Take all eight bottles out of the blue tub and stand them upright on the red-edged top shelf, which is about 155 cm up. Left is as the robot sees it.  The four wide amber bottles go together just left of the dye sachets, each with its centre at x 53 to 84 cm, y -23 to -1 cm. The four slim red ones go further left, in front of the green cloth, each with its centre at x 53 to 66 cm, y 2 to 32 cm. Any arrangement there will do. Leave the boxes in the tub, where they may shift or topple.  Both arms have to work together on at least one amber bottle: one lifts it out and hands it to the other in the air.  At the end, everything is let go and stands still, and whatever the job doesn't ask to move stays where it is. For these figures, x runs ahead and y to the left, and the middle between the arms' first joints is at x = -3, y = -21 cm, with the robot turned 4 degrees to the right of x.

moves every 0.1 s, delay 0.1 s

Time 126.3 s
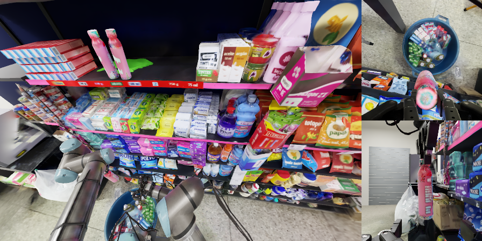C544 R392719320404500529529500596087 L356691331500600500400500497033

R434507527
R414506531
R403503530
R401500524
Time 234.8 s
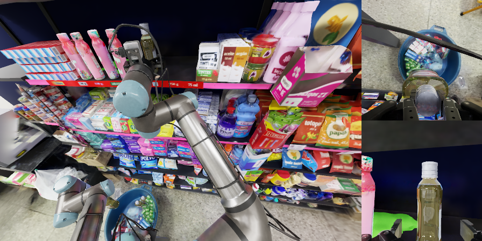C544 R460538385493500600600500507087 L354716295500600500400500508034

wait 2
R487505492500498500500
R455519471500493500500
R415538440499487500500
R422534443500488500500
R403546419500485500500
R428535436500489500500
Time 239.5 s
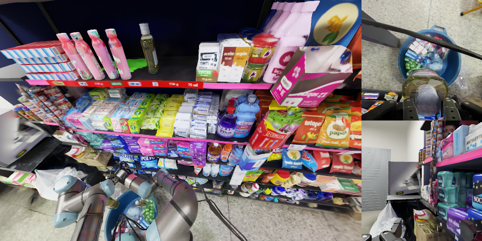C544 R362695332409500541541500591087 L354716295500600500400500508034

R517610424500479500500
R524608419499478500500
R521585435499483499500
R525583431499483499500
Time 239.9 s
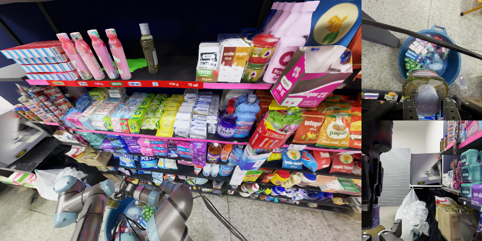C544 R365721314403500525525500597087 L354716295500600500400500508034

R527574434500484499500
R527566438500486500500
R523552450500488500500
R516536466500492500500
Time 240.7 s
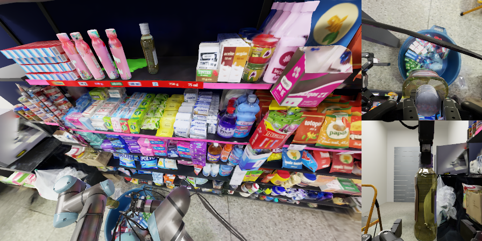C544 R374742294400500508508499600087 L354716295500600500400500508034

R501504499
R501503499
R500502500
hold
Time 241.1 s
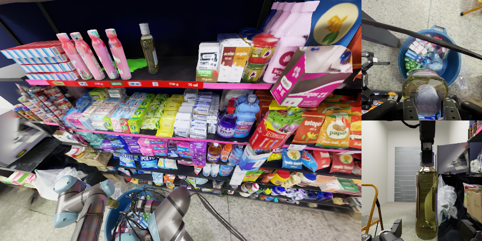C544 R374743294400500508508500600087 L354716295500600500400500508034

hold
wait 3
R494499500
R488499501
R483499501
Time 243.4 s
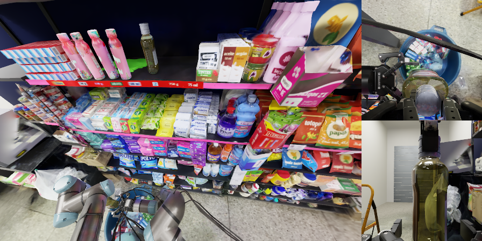C544 R353743295400500508508500600087 L354716295500600500400500508034

R497501499
R498501499500500500460
R499501499500500500460
R499501499500500500460
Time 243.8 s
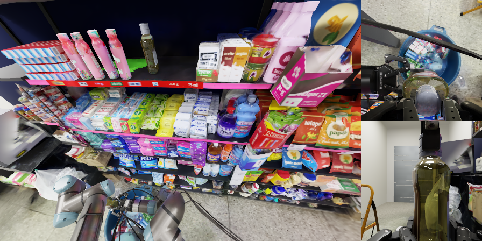C544 R352743295400500508508500600052 L354716295499600500400499508034

R500501499500500500460
R500500499500500500460 L500500500500500499522
L500500500500500499522
L500494499500500499522
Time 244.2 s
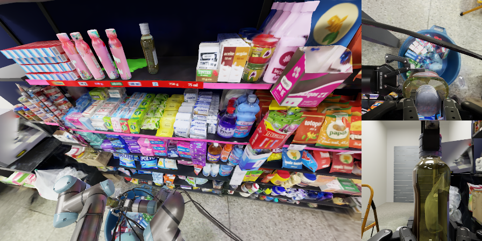C544 R352743295400500508508500600052 L354716295500600500400500508035

L500487499500500500522
L500482499500500500521
L499478498500500500506
L499476498
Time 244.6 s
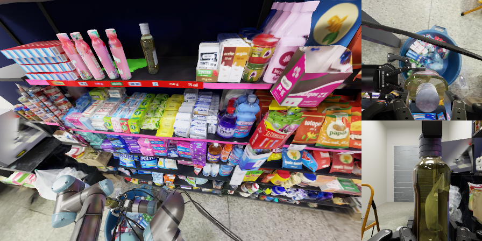C544 R352743295400500508508500600052 L354713295500600500400500508056

R500498501 L499477498
R500498501 L499477498
L499478497
L499479496
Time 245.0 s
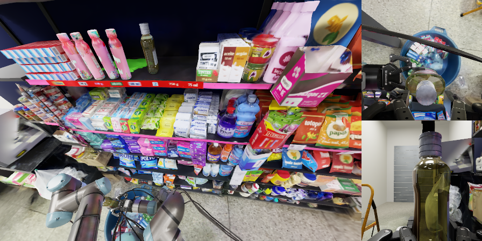C544 R352743294400500508508500600052 L354707295501600500400501508056

L499480495
L499482495
L499483496
L499485496
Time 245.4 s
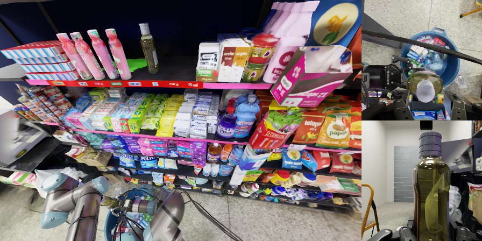C544 R352743295400500508508500600052 L354703294501600500400501508056

L499486496
L499489497
R502495500 L499487496
R504490500 L499484495
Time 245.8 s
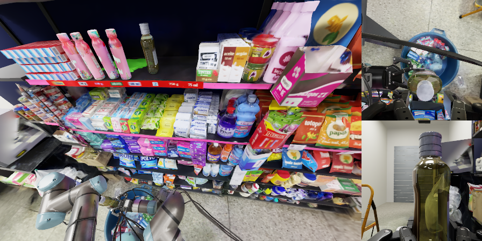C544 R352743295400500508508500600052 L354700293501600500400501508056

R505486499 L499481494
R507484499 L499478493
R505487499 L499483494
R504491499 L499488496
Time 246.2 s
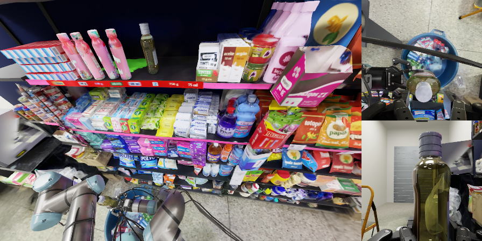C544 R353739295400500508508500600052 L354695292501600500400501508056

R503495500 L499493498
R502498500 L499496499
L499498499
hold
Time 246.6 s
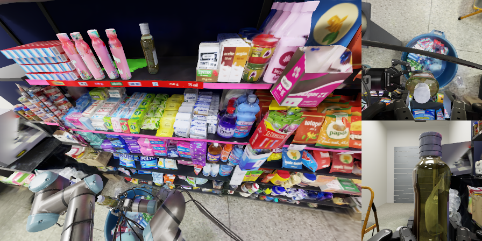C544 R354738295400500508508500600052 L353693291501600500400501508056

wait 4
R498495504500501500490
R495480516500504500490
R492455535500508500490
R489424557500513500490
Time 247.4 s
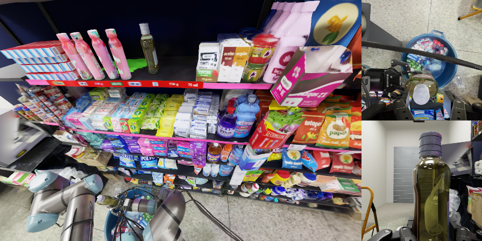C544 R354735297400500510510500600052 L353693291500600500400500508056

R490391579500517500490
R493406567500515500490
R499382578500518500490
R502411558500514500490
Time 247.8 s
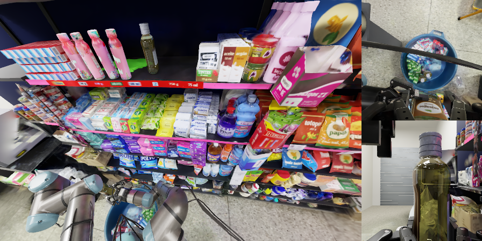C544 R351713313403500522522500597052 L353693291500600500400500508056

R510381571500518500490
R510407554500514500490
R522373568500520500490
R519400551500516500490
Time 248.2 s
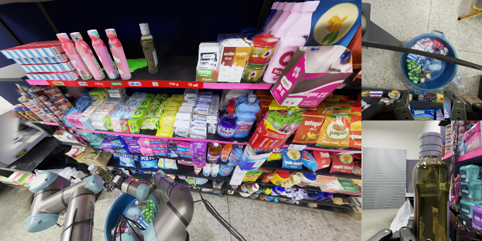C544 R353691327406500534534500594052 L353693291500600500400500508056

R535364562500521500490
R530393547500516500490
R550359554500522500490
R542390540500517500490
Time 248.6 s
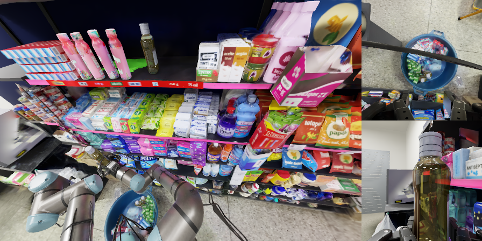C544 R360659342413500549549500587052 L353693291500600500400500508056

R565357543500522500490
R553389531500517500490
R577360531500522500490
R562392521500517500490
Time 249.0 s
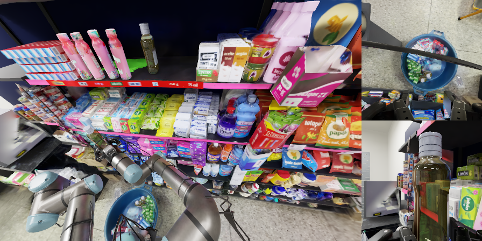C544 R373629351422500563563500578052 L353693291500600500400500508056

R588366517500522500490
R570397510500517500490
R595375504500522500490
R574405500500517500490
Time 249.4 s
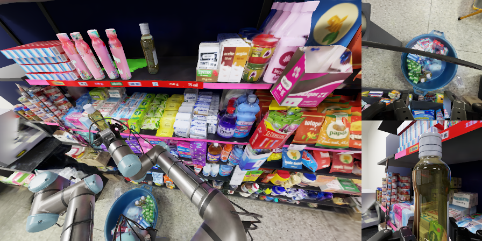C544 R392600355433501574574500567052 L353693291500600500400500508056

R598388492500521500490
R576415491500516500490
R597401482500519500490
R575426484500514500490
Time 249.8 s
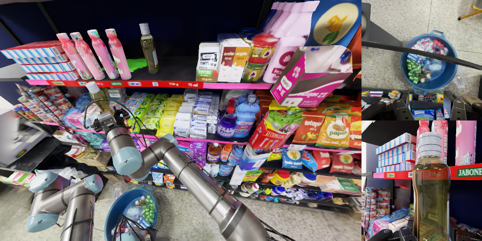C544 R412576354445501584584500555052 L353693291500600500400500508056

R592416476500517500490
R600414469500518500490
R582432474500514500490
R583435470500514500490
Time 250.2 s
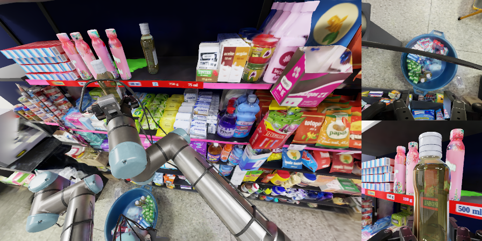C544 R434556348458501591591500542052 L353693291500600500400500508056

R574446471500512500490
R560457475500510500490
R542470482500507500490
R526482489500505500490
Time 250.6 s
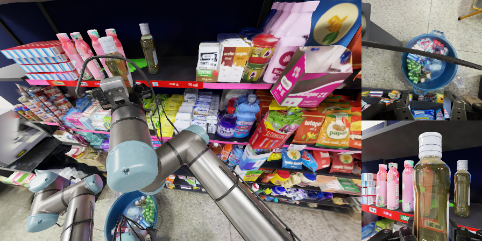C544 R450544342466500594594500534052 L353693291500600500400500508056

R513491494
R507496497
R503498499
hold
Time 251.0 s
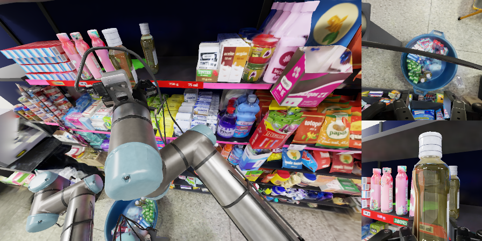C544 R454542340468500595595500532052 L353693291500600500400500508056

hold
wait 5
R505500516500502500490
R521498555500507500490
R547496603500514500490
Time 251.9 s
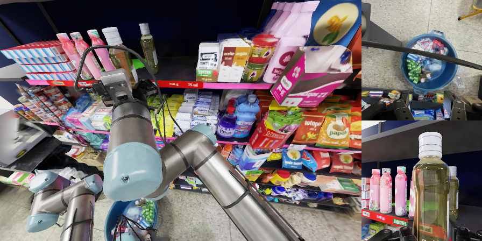C544 R454541342470500595595500530052 L353693291500600500400500508056

R545497596500513500490
R569498624500517500490
R556499594500513500490
R571501605500515500490
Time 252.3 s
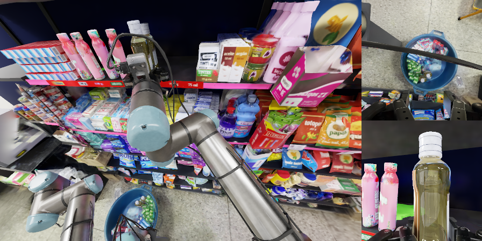C544 R467540368481500598598500519052 L353693291500600500400500508056

R567502591500513500490
R552502568500510500490
R536502545500507500490
R520502525500504500490
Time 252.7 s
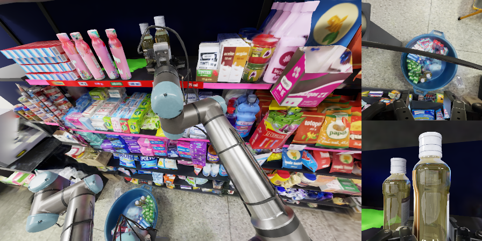C544 R481540387491500600600500509052 L353693291500600500400500508056

R510501512
R505501506
R503501503
R502501501
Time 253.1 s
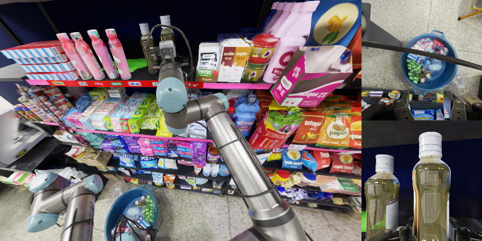C544 R483541390493500600600500507052 L353693291500600500400500508056

hold
hold
hold
hold
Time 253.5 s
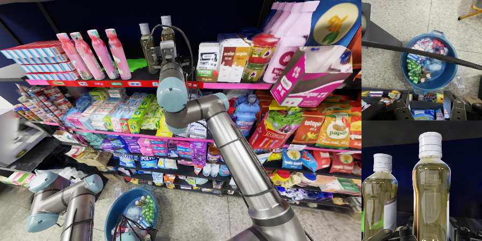C544 R484541391493500600600500507052 L353693291500600500400500508056

hold
R499498499
R499498499
R499498499 L499501502
R499498499 L497503507
L492506515
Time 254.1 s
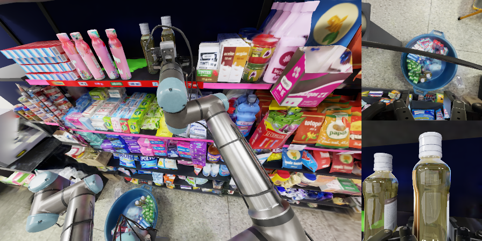C544 R483541391493500600600500507052 L353693291500600500400500508056

L487510525
L481516536
L475522546
L470530556
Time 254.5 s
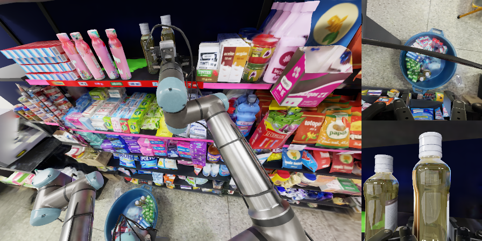C544 R483540390493500600600500507052 L350696298500600500400500508056

L466540565
L462550572
L460562578
L458575581500499500500
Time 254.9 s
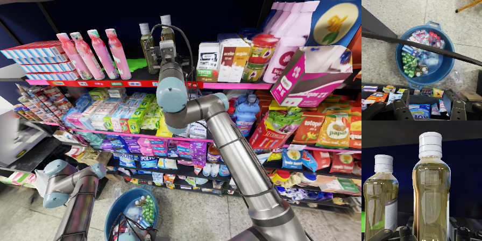C544 R483540390493500600600500507052 L341706314500600500400500508056

L458588583
L468572563
L469583562
L471595560
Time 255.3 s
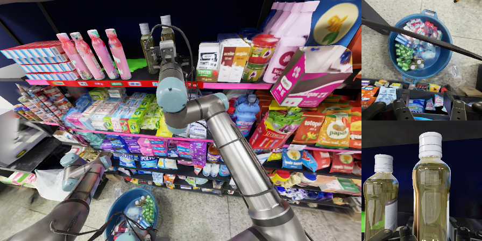C544 R483541390493500600600500507052 L332724332500600500400500508056

L470614562
L477594548
L480608545
L483620540500499500500
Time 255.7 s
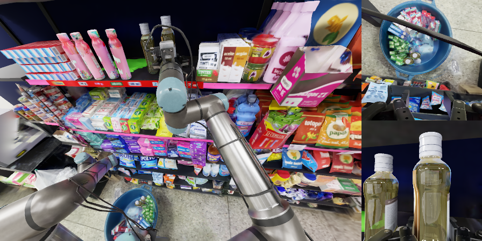C544 R483541391493500600600500507052 L325748345500600500400500508056

L488598530
L490614526
L494627520
L496603513
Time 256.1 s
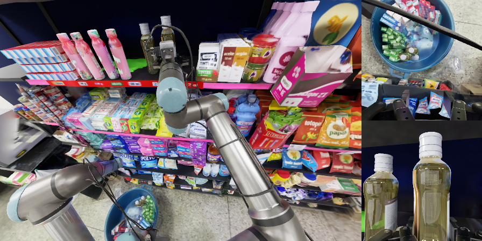C544 R483541391493500600600500507052 L322775353500600500400500507056

L500618508
L505629499
L505604497
L510616490500499500500
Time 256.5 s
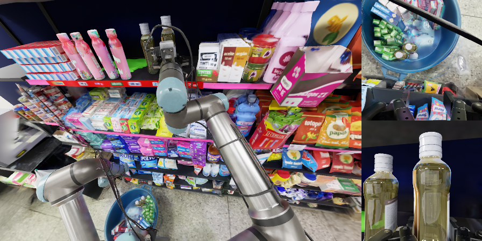C544 R483541391493500600600500507052 L322803355500600500400500507056

L514622481
L513598483
L517606474
L521609467
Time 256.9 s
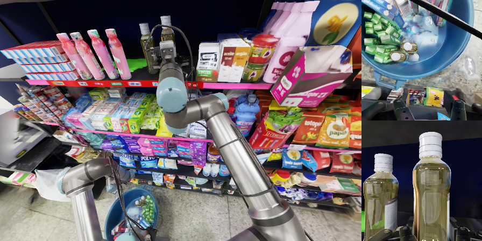C544 R483541391493500600600500507052 L325829352500600500400500506056

L525615458
L529616451
L531610447
L531599446
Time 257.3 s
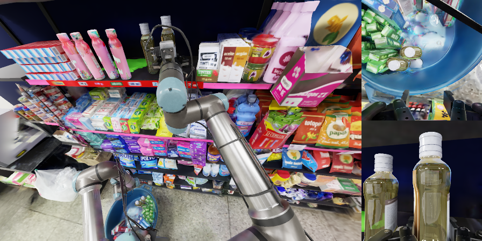C544 R483541391493500600600500507052 L331857342500600500400500506056

L530585448
L526571453
L522555461500499500500
L516539471
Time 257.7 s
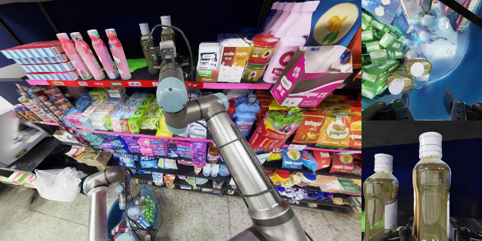C544 R483541391493500600600500507052 L338876330500600500400500506056

L511524481
L506514489
L503507494
L502504497
